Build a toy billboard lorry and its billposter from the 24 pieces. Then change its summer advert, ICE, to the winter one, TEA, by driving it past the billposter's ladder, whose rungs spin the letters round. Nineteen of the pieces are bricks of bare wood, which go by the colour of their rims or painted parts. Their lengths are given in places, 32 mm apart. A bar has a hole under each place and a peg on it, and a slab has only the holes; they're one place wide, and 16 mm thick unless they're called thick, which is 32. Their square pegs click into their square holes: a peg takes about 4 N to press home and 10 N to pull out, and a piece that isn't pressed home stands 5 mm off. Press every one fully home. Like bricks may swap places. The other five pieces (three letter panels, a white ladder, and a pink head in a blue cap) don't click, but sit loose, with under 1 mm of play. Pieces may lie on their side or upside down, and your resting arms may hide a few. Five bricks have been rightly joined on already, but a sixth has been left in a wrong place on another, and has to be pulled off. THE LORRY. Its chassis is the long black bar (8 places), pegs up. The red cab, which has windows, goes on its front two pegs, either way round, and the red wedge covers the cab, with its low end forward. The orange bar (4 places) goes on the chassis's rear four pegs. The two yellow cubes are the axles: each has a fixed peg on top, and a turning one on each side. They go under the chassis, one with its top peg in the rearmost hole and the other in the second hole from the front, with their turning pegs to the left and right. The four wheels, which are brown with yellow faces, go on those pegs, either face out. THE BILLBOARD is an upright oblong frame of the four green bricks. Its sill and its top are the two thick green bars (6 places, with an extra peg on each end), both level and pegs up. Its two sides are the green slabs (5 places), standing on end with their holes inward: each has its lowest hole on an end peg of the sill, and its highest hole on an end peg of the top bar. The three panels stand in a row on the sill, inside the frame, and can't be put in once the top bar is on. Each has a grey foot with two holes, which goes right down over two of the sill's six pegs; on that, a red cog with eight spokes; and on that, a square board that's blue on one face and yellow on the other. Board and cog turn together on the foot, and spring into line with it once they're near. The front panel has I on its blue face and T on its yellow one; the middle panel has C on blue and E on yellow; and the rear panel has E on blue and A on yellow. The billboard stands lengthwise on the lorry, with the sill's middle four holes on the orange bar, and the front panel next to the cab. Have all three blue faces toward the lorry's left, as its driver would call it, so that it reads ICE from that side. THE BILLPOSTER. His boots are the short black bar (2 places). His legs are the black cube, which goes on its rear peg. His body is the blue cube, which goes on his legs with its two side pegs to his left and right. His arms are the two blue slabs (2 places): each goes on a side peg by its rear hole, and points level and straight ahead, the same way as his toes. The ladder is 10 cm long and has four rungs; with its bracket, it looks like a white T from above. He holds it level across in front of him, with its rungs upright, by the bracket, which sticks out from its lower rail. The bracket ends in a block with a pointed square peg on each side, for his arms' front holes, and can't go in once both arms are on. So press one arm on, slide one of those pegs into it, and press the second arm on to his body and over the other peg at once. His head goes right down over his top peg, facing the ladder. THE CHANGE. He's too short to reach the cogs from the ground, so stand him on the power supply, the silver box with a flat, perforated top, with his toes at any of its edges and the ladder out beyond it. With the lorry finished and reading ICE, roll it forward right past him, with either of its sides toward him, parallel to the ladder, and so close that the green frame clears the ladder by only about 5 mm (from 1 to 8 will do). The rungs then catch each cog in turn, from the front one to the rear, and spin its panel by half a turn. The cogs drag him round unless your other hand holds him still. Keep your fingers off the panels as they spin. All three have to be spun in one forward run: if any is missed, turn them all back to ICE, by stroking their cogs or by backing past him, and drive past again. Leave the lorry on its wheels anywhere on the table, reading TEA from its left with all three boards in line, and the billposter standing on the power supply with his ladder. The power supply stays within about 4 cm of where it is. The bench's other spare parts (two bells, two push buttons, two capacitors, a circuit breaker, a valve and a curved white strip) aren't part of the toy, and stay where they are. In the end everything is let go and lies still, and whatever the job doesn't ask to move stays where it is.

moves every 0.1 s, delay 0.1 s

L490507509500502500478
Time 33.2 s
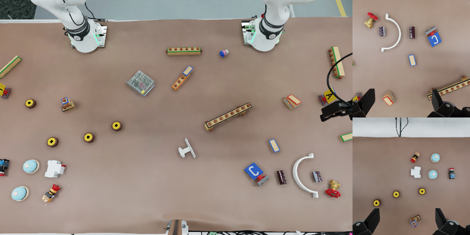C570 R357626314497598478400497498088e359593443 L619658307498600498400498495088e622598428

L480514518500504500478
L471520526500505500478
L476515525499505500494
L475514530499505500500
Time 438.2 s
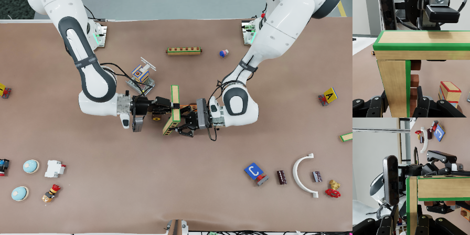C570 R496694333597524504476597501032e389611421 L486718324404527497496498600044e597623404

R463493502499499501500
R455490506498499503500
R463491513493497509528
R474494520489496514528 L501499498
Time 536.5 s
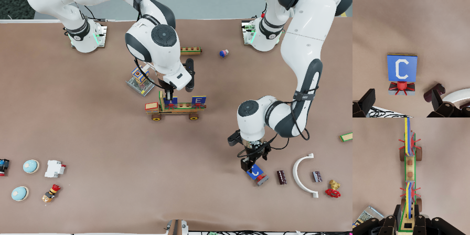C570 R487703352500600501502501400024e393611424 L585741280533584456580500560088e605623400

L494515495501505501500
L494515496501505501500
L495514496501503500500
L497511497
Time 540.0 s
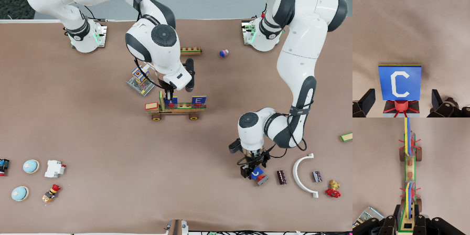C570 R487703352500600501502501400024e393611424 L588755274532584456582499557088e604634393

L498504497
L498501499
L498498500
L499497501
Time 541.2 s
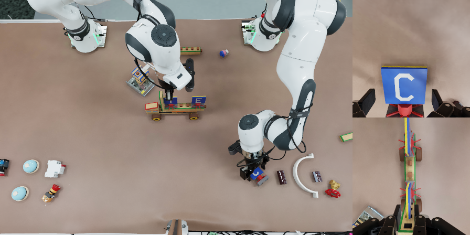C570 R487703352500600501502501400024e393611424 L587757272530584455582500557088e605636392

L501498503500500500460
L501499503500500500460
L501499503500500500460
L501499503500500500460
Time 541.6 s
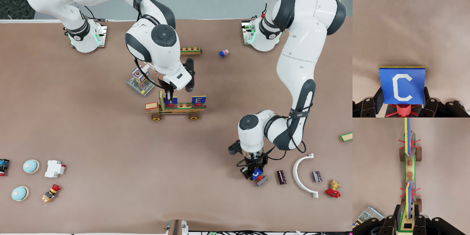C570 R487703352500600501502501400024e393611424 L587757272531584455582500557061e605636392

L501499502500500500460
L501499502500500500460
hold
hold
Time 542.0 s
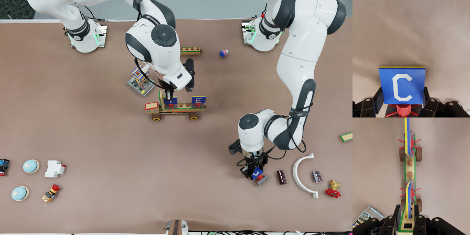C570 R487703352500600501502501400024e393611424 L587757273531584456583500557061e605636393

hold
hold
L500499498
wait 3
R503493501497496498512 L499488499
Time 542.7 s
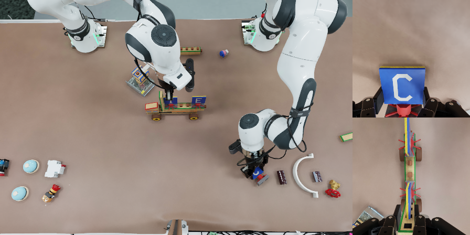C570 R487703352500600501502501400024e393611424 L588756273531584456582500557061e605635393

R506487502494491496512 L499475500
R507483503492488495512 L490467508502499503490
R504481505491487495500 L482464519506499506490
R500482504491487496500 L478468528509499508490
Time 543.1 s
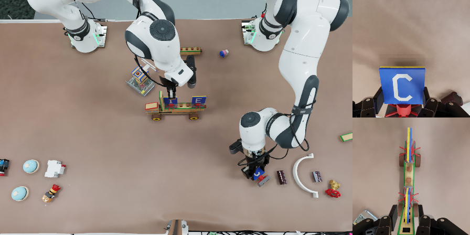C570 R490700352506600497508496400036e392609426 L586750272529584454582502557061e605632394

R499483503492488497500 L475472535511499509490
R499485502492488497500 L473476538512498510490
R500486501492488497500 L472478540513498511490
R499489501493490498500 L478485532511499508490
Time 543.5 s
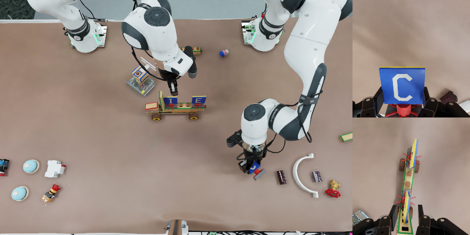C570 R492695353512599490518488402036e389605430 L578741279522589461581505558061e608624399

R499489501493490498500 L478485532511499508490
R500488501492490498500 L476484533512499509490
R501486500491489498500 L472482536513498511490
R500488500493491499500 L478484529510499509490
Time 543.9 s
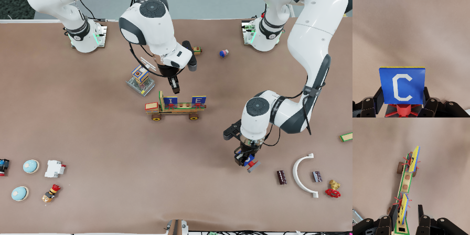C570 R494692354517597484526480406036e387603433 L569735289513595471580508560061e611619403

R500487501493491499500 L478482530510499509490
R500486500492491499500 L476482532511499509490
R501485500491490498500 L471480536513499510490
R500488500492491499500 L477483530511499509490
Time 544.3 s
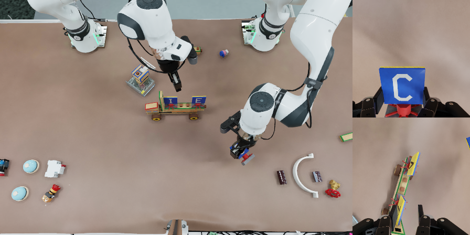C570 R495689354520596480532474409036e386601436 L564730295506597477579509561061e612615405

R500487500492491499500 L476481530511499509490
R500486500492491499500 L474480531511499510490
R502484499491490499500 L471478535513499511490
R500487499492492499500 L476482529511499509490
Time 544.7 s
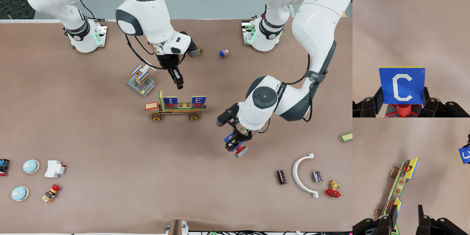C570 R497686355525593475538466414036e384599439 L555723304497599487576511564061e613612408

R500486499492491499500 L475480529511499510490
R501486500491491499500 L473479531511499511490
R502484499490490499500 L469477534512499512490
R500486499491492500500 L476480528510500509490
